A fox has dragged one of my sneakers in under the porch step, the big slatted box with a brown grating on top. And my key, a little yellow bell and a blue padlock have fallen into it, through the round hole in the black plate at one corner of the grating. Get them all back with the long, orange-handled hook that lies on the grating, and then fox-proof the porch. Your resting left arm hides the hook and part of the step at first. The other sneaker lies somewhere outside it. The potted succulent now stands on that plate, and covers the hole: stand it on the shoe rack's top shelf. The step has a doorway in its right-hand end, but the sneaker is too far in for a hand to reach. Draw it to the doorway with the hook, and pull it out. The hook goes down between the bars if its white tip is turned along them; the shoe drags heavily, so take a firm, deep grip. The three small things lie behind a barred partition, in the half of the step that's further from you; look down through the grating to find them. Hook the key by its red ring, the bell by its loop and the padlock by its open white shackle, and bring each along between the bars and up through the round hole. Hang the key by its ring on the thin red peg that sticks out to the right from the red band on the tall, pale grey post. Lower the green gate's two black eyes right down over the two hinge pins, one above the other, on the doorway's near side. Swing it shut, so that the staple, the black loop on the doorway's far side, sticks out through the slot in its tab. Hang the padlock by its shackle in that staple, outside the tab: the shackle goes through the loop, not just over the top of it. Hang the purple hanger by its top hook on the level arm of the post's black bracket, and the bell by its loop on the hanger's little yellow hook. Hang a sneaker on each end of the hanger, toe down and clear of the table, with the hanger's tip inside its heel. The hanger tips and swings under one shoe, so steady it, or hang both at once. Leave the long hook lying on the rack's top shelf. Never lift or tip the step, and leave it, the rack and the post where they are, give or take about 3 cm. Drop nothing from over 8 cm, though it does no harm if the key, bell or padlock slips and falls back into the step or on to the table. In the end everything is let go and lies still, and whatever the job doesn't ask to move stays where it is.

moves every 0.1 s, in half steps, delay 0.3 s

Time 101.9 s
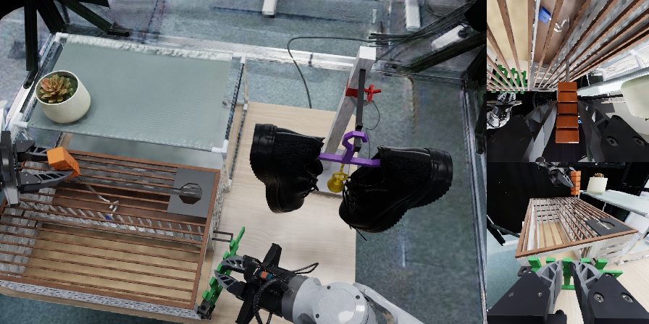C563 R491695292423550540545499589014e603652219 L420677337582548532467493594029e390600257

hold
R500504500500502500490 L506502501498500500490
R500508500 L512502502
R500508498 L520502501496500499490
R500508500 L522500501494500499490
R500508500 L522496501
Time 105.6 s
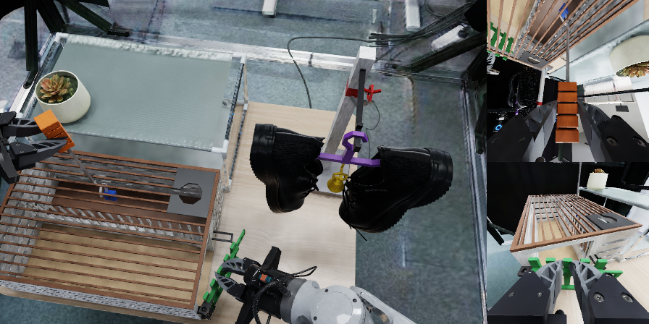C563 R491699292423550540546499589014e602652218 L427648338569551552440500580029e387602227

R494512503500490500490 L581500485
R492508503500486498490 L587502481
R489504505500482498490 L593502480e500486502
R489504505500482500490 L591502482e497482510
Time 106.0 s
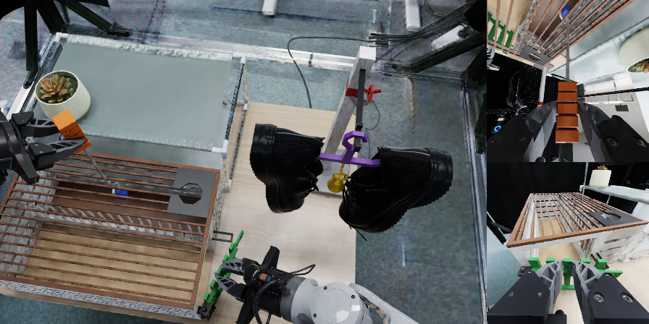C563 R491702292422549537543500590014e601653220 L436647338568551552439499580029e387602225

R490502503500484500490 L593504480
R490502503500484498490 L593504480
R490502503500484500490 L593504480
R490504503500484500490 L593504480
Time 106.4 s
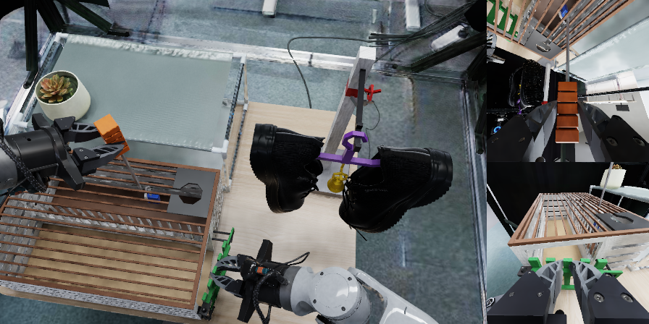C563 R489702293418550528532500595014e601653225 L453647335568551553439499579029e387600226

R490504503500484500490 L573502484
R490502501500486500490 L552498485
R494502501500490498490 L525484493
R496502499500494498490 L511472495
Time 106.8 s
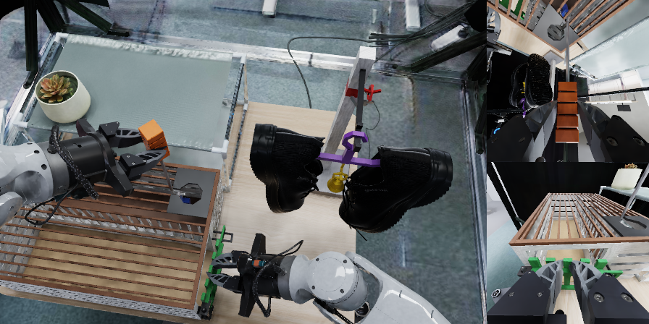C563 R486702293415550518521500598014e599653231 L471647333568551552439499580029e387600230

L502454502
L500444500e501490494
L502436500e501488496
L500442500
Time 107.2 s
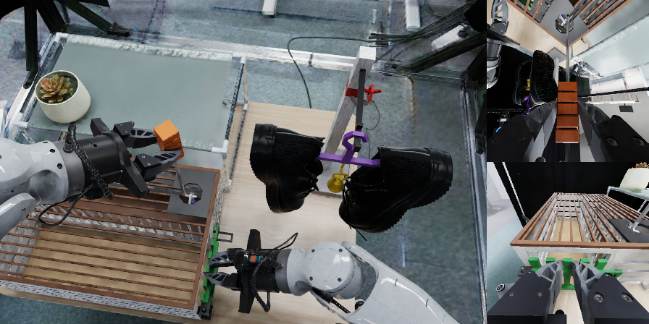C563 R485702293414550513515499599014e599653234 L475644331568552551440500580029e386600232

L500442500
L500438502
L499438494502506498490
L498440488502510498490
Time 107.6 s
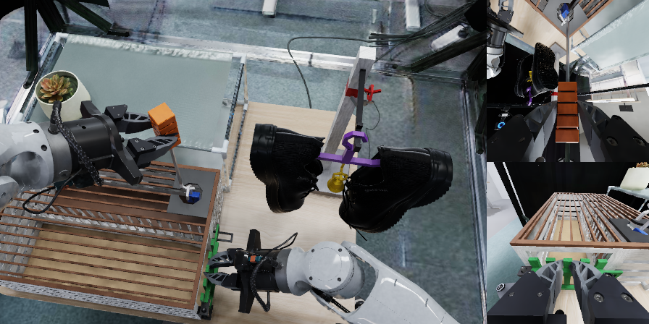C563 R485702293415550513515499599014e598653234 L476632331569552551440500580029e386599231

L488458472500520498490
L484472455500530498490
L478482453502534500490
L480482451502534500490
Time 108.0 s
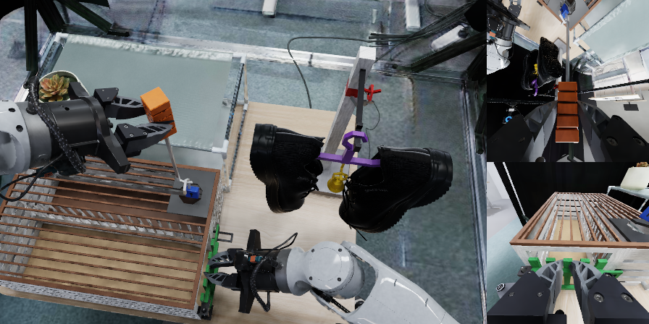C563 R485702293415550513515499599014e598653234 L476621328572551546446501584029e387599231

L484484457500530500490
L485488462500526500490e500486498
L489492474500518500490e500486500
L492498483498512500490
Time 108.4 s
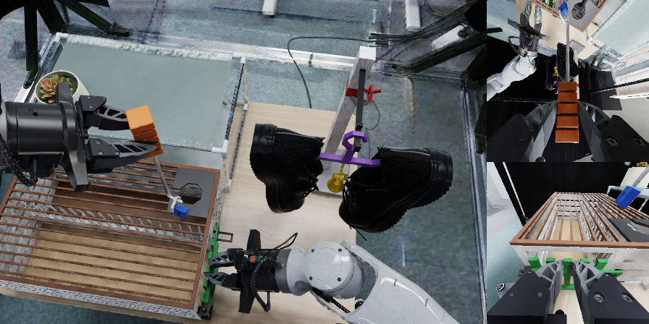C563 R485702293415550513515499599014e598653234 L473617317582551527468500595029e387599229

L495500493
hold
hold
hold
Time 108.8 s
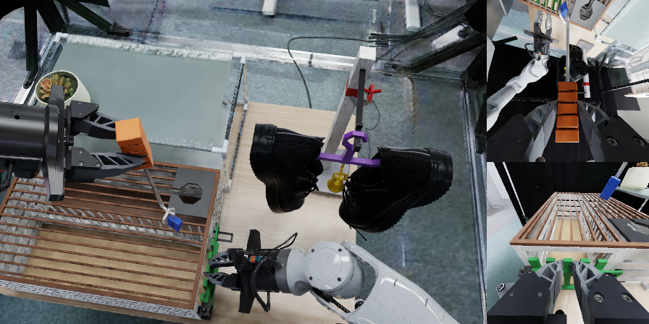C563 R485702293415550513515499599014e598653234 L471615312584551517480500598029e387597229

hold
hold
hold
R500500500500500502506
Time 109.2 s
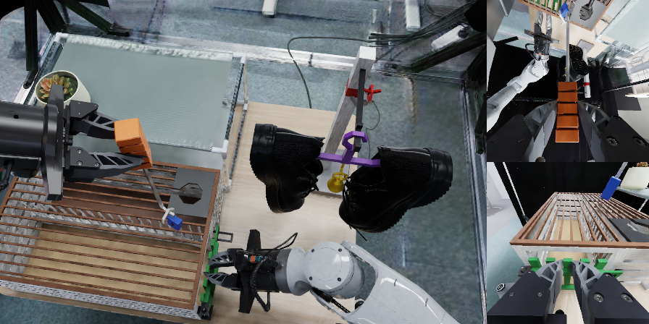C563 R485702293415550513515499599014e598653234 L471615312585551517480501598029e387597229

hold
R500500502498500500514
R500500502500500500505
hold
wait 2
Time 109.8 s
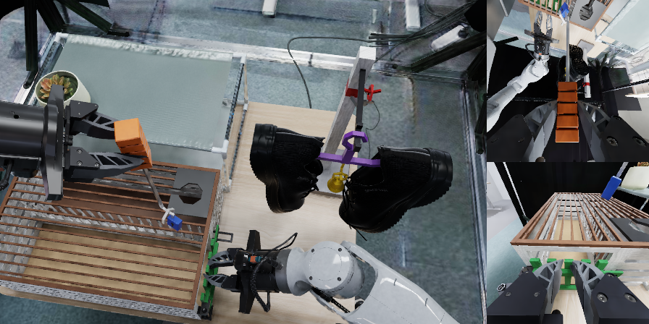C563 R485702293414550512514500599020e598653234 L471615312585551517480501598029e387597229

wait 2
R502488500
R500476500
R506452501
R514438500
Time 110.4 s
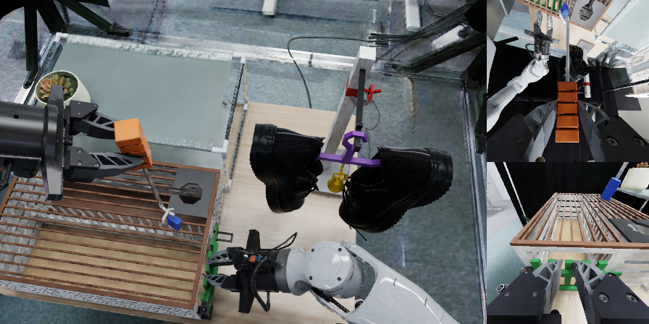C563 R485702293414550513515500599019e599653234 L471615312585551517480501598029e387597229

R524414505511508512500
R529398510519516521500
R512412514518526529509
R492430517516536532509
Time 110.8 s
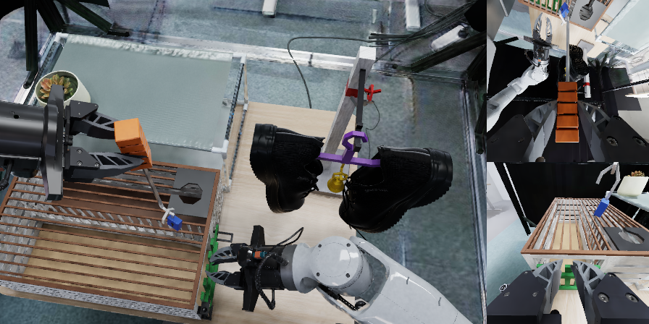C563 R487693294414549515516499599019e602651233 L471615312585551517480501598029e387597229

R481458510504540529517e473528430
R477478505495538526512e458534434
R481488504491528519512
R486492500492518513506
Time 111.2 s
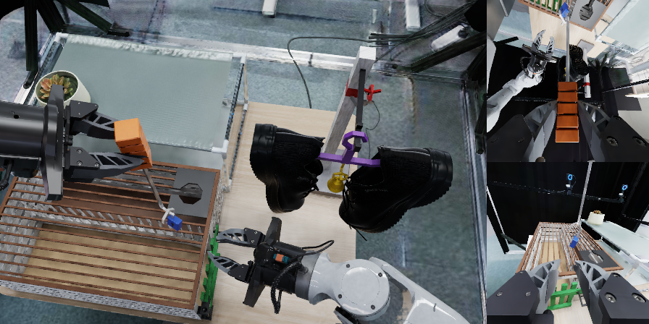C563 R489677299413529539538491592029e605649223 L471615312585551517480501598029e387597229

R494492501497508506500
R494494497
R498496500
R498496500
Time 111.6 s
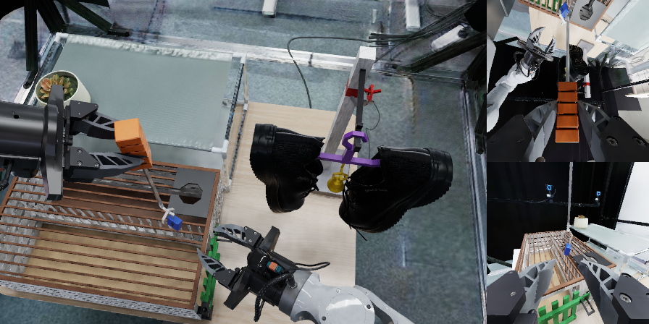C563 R487675300418521553554500584043e600654214 L471615312585551517480501598029e387597229

R498496500
R498496500
R498496500
R498496500
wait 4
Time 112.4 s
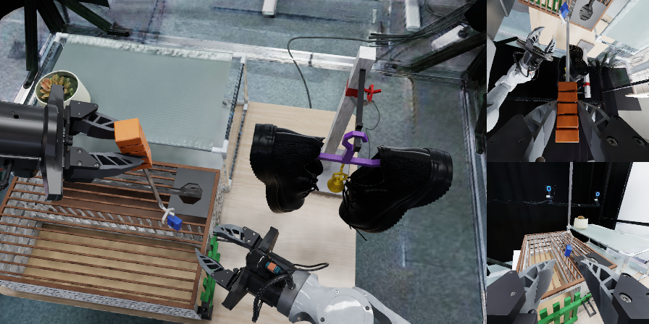C563 R486674300418521553555500584043e599654214 L471615312585551517480501598029e387597229

R491502507498500498500
R480502513497502496500
R458506531493502489500
R442512543492500487500
R444508543497500494500
R455512534499500496500
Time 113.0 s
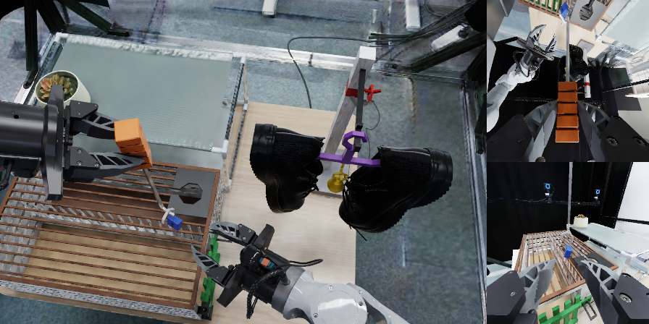C563 R483675302419525553555501583043e596656216 L471615312585551517480501598029e387597229

R467516524
R473510521
R486508512500500500491
R497506508500500500491
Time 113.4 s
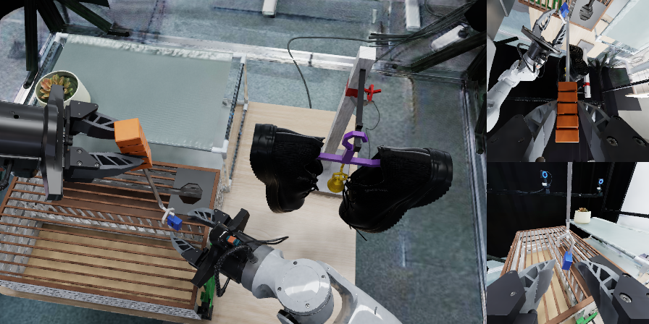C563 R473677309421531553555500583043e586662225 L471615312585551517480501598029e387597229

R505504507500500500470
R507504509500500500475
R507504511500500500476
R507504509500500498486
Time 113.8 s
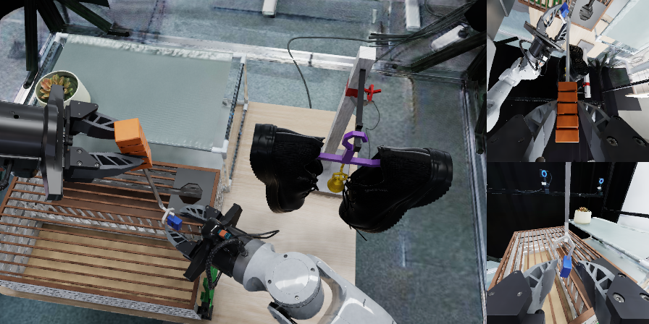C563 R471678311421530553555500583030e583663227 L471615312585551517480501598029e387597229

R507504507500502498487
R505506505500502498487
R505506505
R505506505
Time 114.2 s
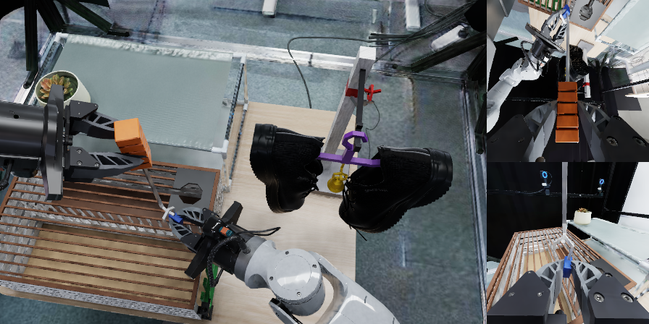C563 R471678312420530552555501584014e583662228 L471615312585551517480501598029e387597229

R505506505
R504506503
R504506503
R504504503
R504504503
R502504500
R502504500
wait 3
R500504500 L500512500
R502506500 L498526500
L476524517502500502490
R496494499 L453516536501498506490
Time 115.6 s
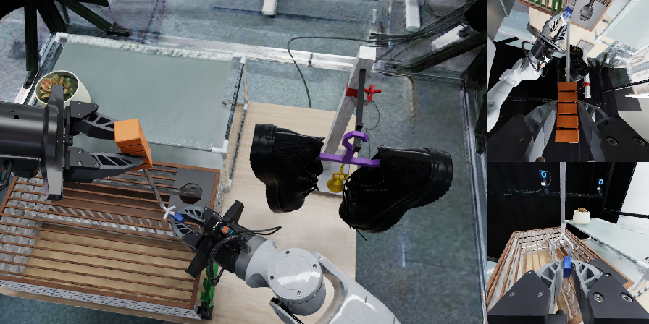C563 R472678312421530553555500583013e584662228 L471616312585551517480501598029e387597229

R494490497 L475526565512502528490
R492488497 L507542584522508549490
R506482489 L533546583525514558490
R519480480 L535544583525512558490
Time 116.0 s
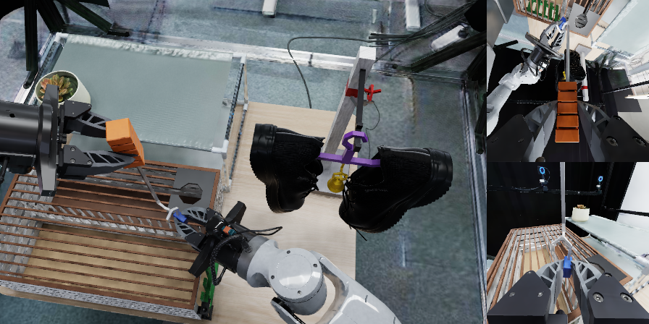C563 R473680313421532553556500583013e584662227 L466620317582555517481498598029e387597233

R549476464 L536544581525514556490
R569470451 L536544581525514556490
R587490453500502500490 L530550577523518558490
R596516460500508500490 L529554572521522557490e563488601
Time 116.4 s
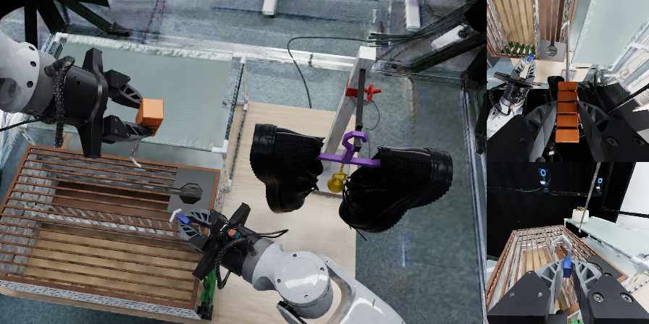C563 R476678310421531553556500583013e588661225 L470631334555580523494476597029e390596256

R580566491500514498490e530474439 L519560569519526555490
R556598518501518496490e491502458 L514564562517528553490
R544618532499522496490 L501568555515534552490
R540616536500522498490 L487566553515538554490
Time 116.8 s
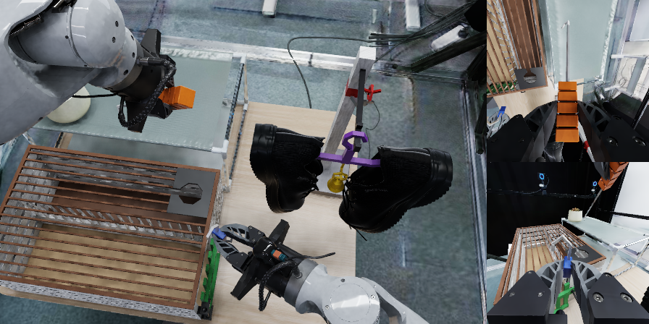C563 R493678304423530557559499581013e600654214 L476641350522592533521462590029e402592277

R536616535500520498490 L476570547509542552490
R534616535500520498490 L472570541506544549490
R501580524500514498490 L467572536504544547490
R468546516 L465572534504548547490e603436526
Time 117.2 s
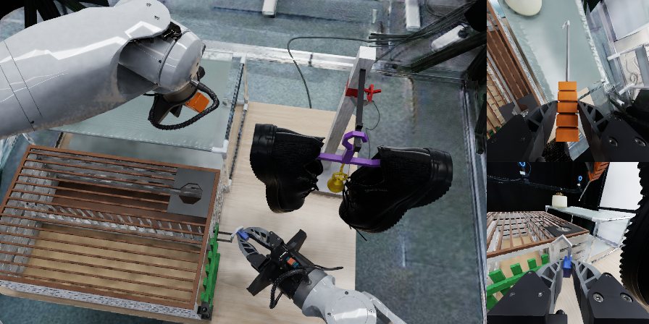C563 R503699311433530568570496571013e596656210 L477655361499592540556467576029e416580289

R452514510 L464572529504544545490e610452525
R461508507e463516505 L462570527503538541490
R477502503e476510499 L476560517501522524490
R490500501 L485550508501506510490e552508515
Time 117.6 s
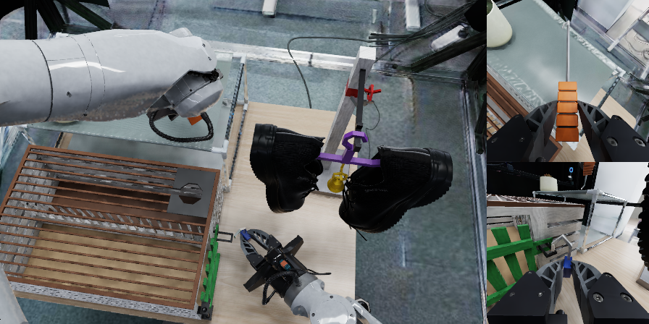C563 R503714315439531573576495565013e588661211 L474670367486588545585488551029e433569295

L494538503e545504510
L494530503
L494516503500500502505
L496508501e510500501
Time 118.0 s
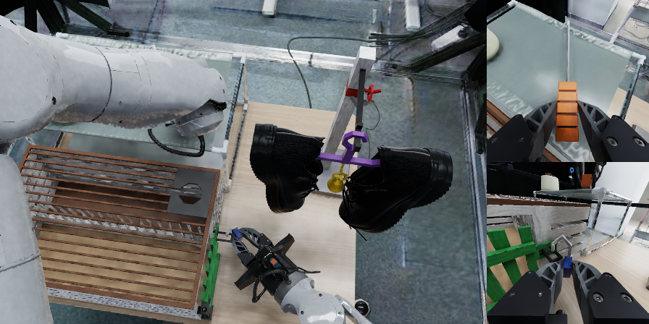C563 R499714316439531573576494565013e584662212 L471681370480585548592499539029e447567298

L498504498
L498504498
L498504498
L498504498500502500519
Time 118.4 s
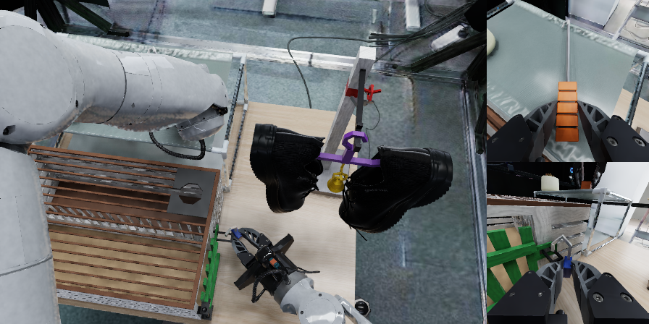C563 R499714316439531573576495565013e584662212 L470684370479585549592500539029e451568299

L498504498500502500519
L498502500500500500513
hold
hold
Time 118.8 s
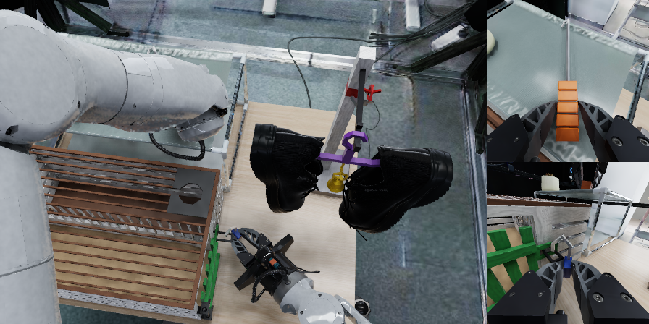C563 R499714316439531573576495565013e584662212 L470684370479585549592500539034e451568299

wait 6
R500504500 L498486502
R500506500 L497472504
R500510500 L495444507e521452479
R498514500 L493426509e528438469
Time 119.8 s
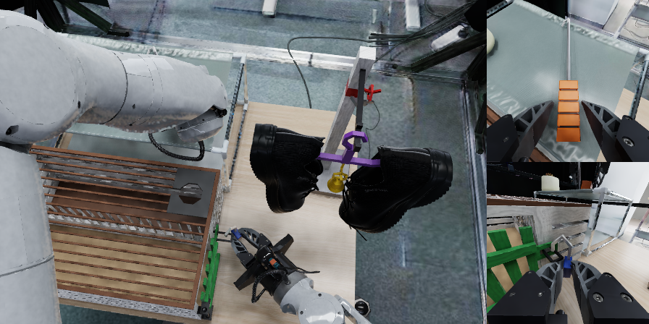C563 R499715316439531573576495565013e584662212 L470684370480585549592500539047e452567299

R498518500 L490412517
R498520500 L490416513
R498518500 L495436507e520456470
R498518500 L495454505e529466476
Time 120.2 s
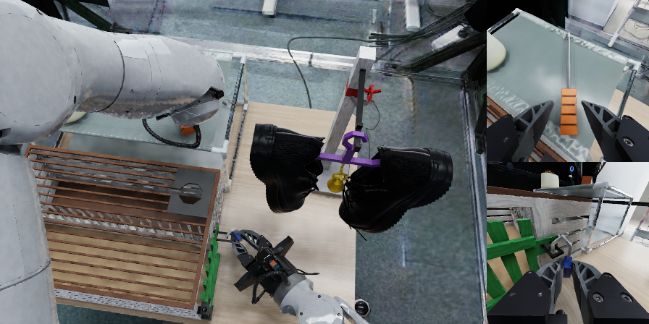C563 R499717316439531573576495565013e583663212 L469674371480585548592500539047e454559295

R498508500 L494476503
L496492501
hold
hold
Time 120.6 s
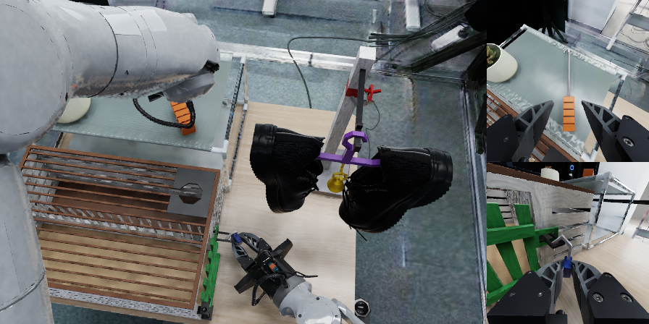C563 R499721315439531573576495565013e582663213 L468662373480585549592500539047e456552290

hold
R498500500500500500507
R496500499
R498500500500500500518
R498500500500500500518
R500500500500500500512
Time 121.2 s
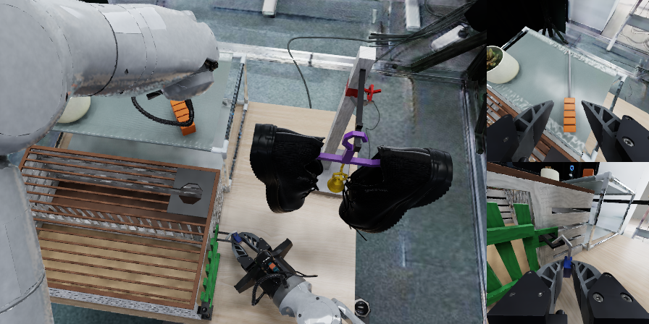C563 R499721316439531573576495565013e581663213 L468662373479585549592500539047e457551290

hold
hold
hold
hold
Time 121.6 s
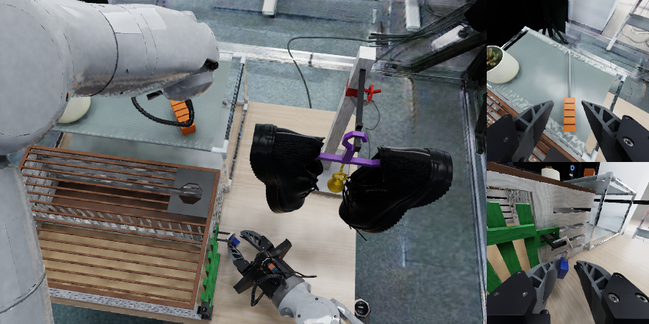C563 R498721315439531573576495565030e581663213 L468662373479585549592500539047e457551290

R500498500500500500509
R500498500500500500509
R500498500502500502506
hold
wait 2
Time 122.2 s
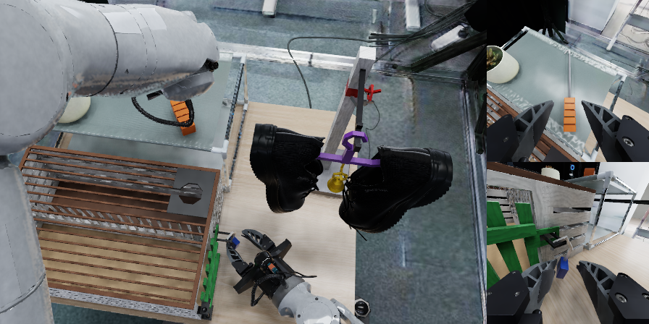C563 R498721315439531573576495565039e581663213 L468662373479585549592500539047e457551290

hold
R507498493
R514496484
R526492469
R534488460
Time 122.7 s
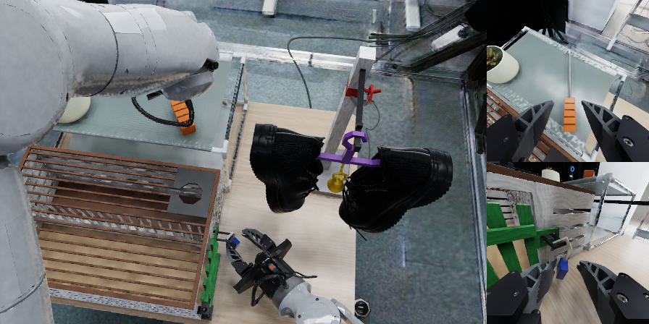C563 R498721315439530573576495565039e582663213 L468662373479585549592500539047e457551290

R541480451
R543470447
R543460447
R541456449
